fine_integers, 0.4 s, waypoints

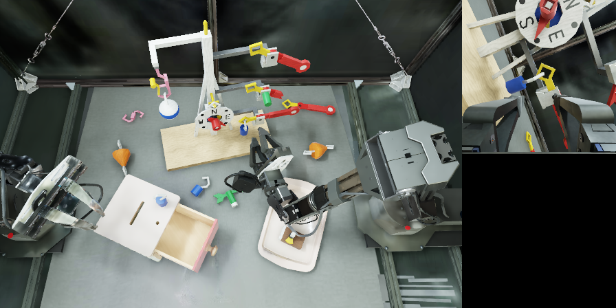R 179 -113 105, 94 34 -2, 15 -35 92, 37. L -71 198 285, -46 -89 -1, -89 46 -1, 14. Camera -196 -27 821, 42 -2 -91, -2 -100 1
17904,-11276,10524,13825,13232,17155,3740,-7072,19774,28501,8551,-14121,8551,1398

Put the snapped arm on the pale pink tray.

18346,-12965,13656,6075,15802,12212,3820,-7097,19777,28552,8500,-14140,8581,1472
